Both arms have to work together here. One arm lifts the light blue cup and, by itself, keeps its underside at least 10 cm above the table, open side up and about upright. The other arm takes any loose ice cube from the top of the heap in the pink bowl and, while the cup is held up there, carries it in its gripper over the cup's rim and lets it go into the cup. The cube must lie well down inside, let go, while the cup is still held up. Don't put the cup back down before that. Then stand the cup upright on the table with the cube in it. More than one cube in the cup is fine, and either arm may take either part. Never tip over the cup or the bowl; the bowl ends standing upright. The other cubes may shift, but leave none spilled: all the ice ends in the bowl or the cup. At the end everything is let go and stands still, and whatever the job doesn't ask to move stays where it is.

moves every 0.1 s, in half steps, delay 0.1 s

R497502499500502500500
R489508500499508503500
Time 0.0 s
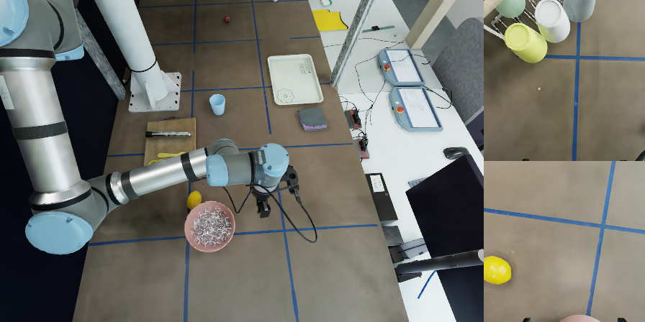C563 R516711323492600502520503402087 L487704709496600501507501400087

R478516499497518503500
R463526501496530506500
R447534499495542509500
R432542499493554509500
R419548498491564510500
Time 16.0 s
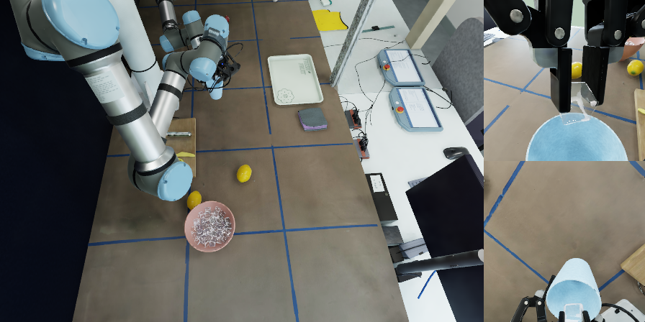C563 R474703461487594531428512431021 L474723461531562428408500461074

R496496506
R497496503
hold
hold
hold
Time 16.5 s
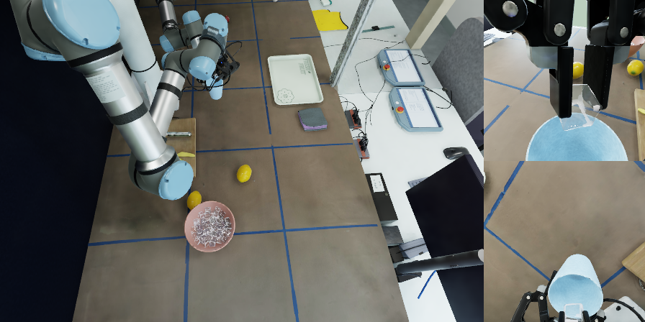C563 R473703462487594532428513431021 L474723461531562428408500461074

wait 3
R499510503
R497518508
R496526511
R495534513
R495536513
R496540511
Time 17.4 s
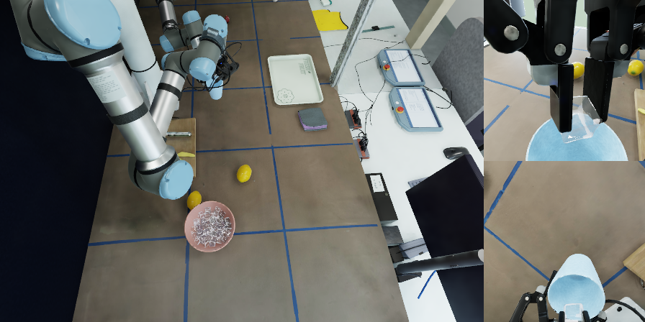C563 R473706464487594532428513431021 L474723461531562428408500461074

R495540509
R497542508
R498542505
R499542503
R499532503500500500516
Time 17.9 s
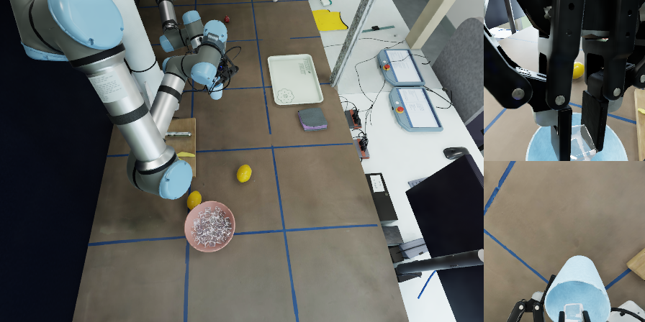C563 R472711465487594532428513431021 L474723461531562428408500461074

R500522500500500500516
R500514500500500500516
R500508500500500500516
R500506500500500500509
hold
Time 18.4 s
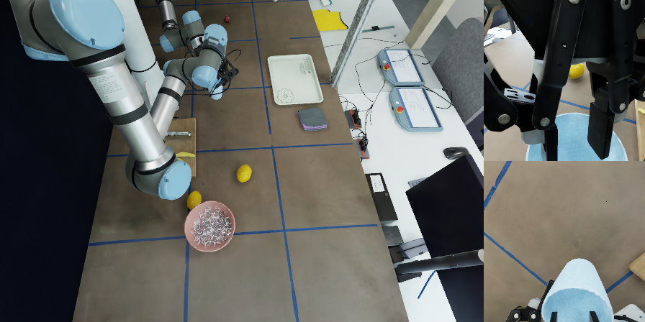C563 R472714465487594532429513431036 L474723461531562428408500461074

R505472487492500497500
R510442474485500496500
R514408466479500492500
R517384462474500490500
R514372466471500488500
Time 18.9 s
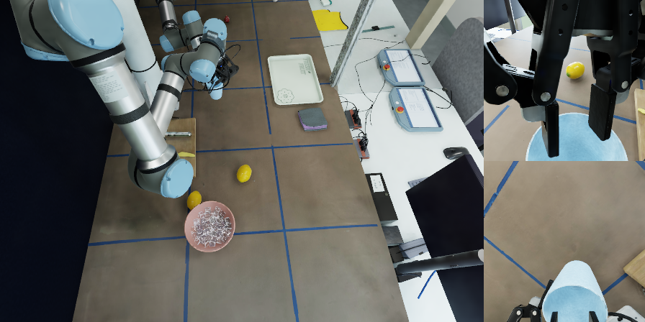C563 R473707462489596525429510431036 L474723461531562428408500461074

R513364468470500487500
R509360475470500487500
R508358477470500487500
R504392485478500490500
R502424488484500494500
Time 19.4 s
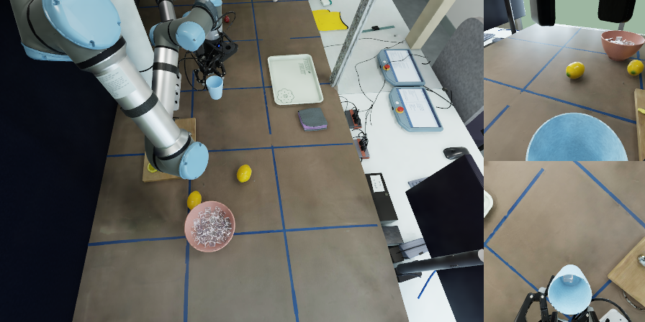C563 R475687459495599510429504430036 L474723461531562428408500461074

R501456493491500495500
R500476496
R501486497
R501492497
R500494500
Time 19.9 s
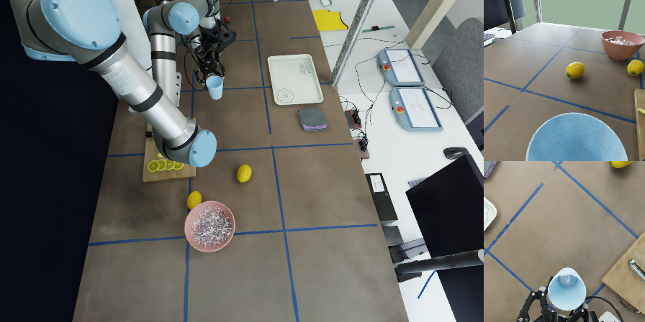C563 R475682458497600506429502429036 L474723461531562428408500461074

hold
hold
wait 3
L500512500
L500522500
L500534500
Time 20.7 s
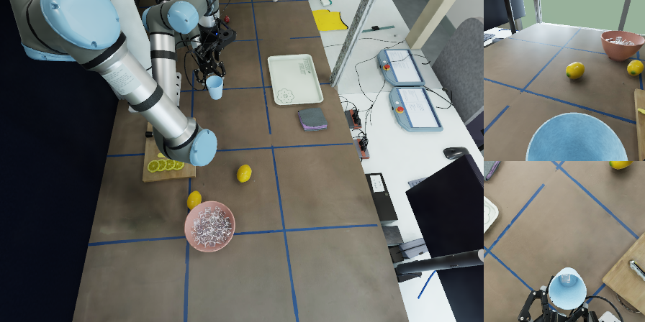C563 R475682458498600506429503429036 L474724461531562427408500461074

L500542500
L499546498
L497548499
L497550499
L497550499
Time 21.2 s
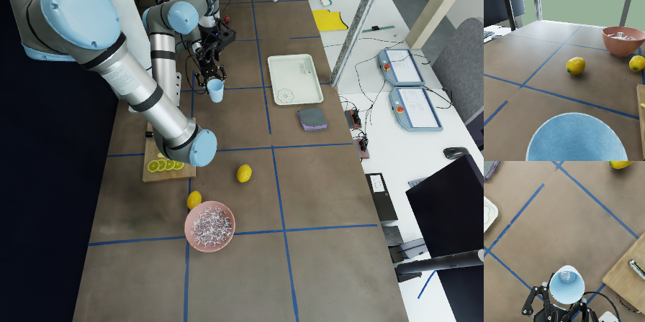C563 R475682458497600506429503429036 L474730461531562427408500461074

L497550499
L497550499
L497548499
L497548499
L499548498
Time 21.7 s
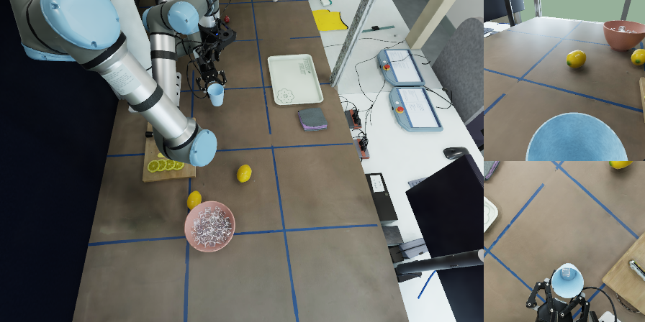C563 R475682458497600506429503429036 L474737461531562427408500461074

L500550500
L500550500
L498550501
L497550499
L497548499
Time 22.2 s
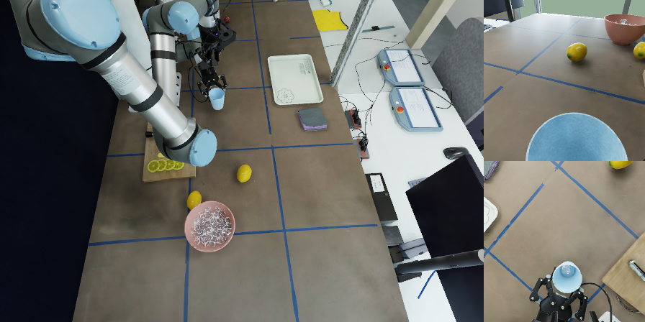C563 R475682458497600506429503429036 L474744461531562427408500461074

L497548499
L497548499
L497544499
L497538499
L497532499
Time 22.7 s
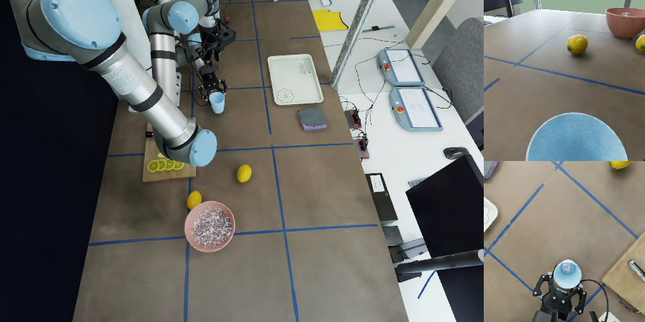C563 R475682458497600506429503429036 L474751461531562427408500461074

L497524499
L498518501500500500514
L498512501500500500514
L498508501500500500514
L498506501500500500514
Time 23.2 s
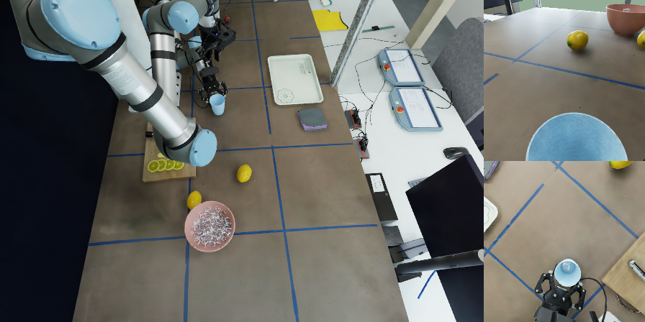C563 R475682458497600506429503429036 L474754461531562427408500461077

L492494512500500500510
L488484523
L477462549
L469442570
L460422594
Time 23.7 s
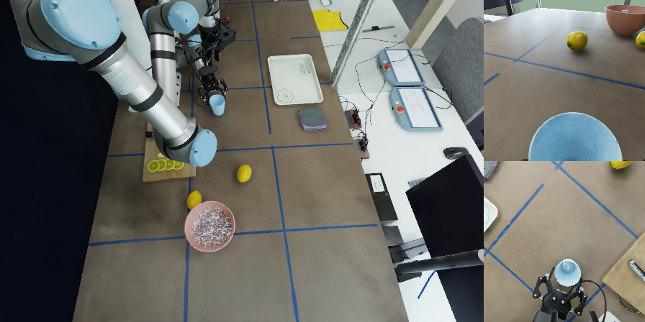C563 R475682458497600506429503429036 L472751465531561427408500461087

L453408609
L462424588
L473446564
L483468538
L492484521
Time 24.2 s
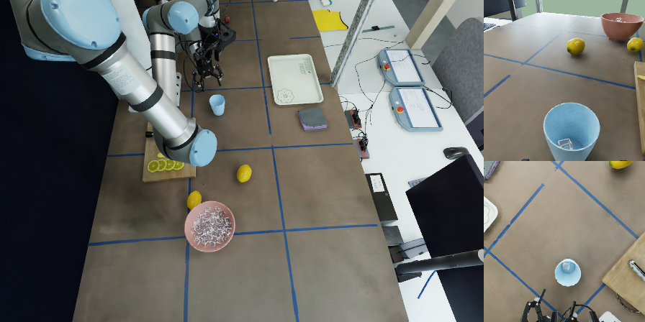C563 R475682458497600506429503429036 L467741477531561427408500461087

L496492511
L498496505
hold
hold
hold
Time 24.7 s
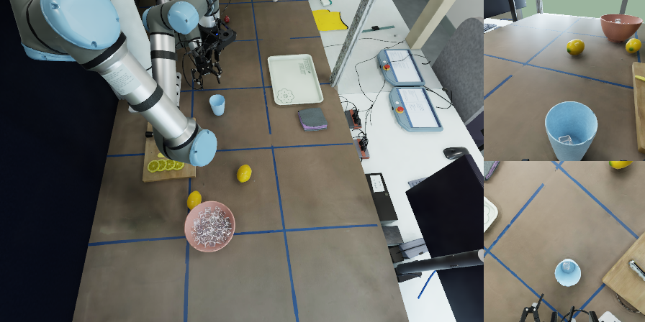C563 R475682458497600506429503429036 L466739478531562427408500461087

hold
hold
hold
hold
hold
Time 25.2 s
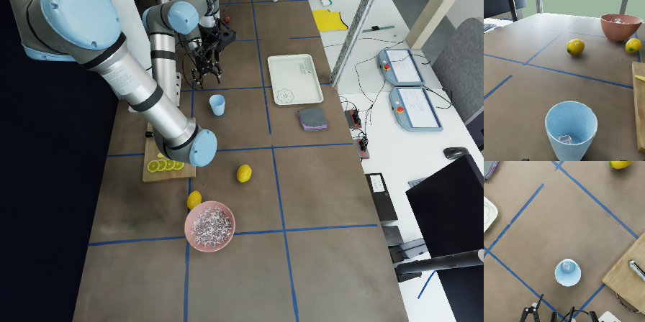C563 R475682458497600506429503429036 L466740478531562427408500461087

hold
hold
hold
hold
hold
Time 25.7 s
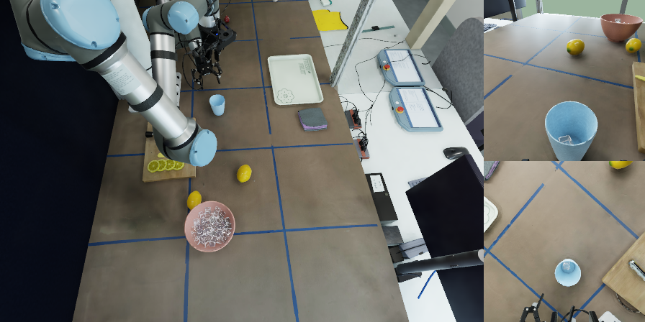C563 R475682458497600506429503429036 L466740478531562427408500461087

hold
hold
hold
hold
hold
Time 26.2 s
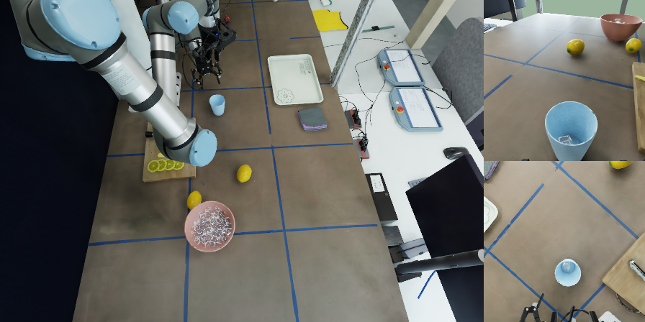C563 R475682458497600506429503429036 L466740478531562427408500461087

done
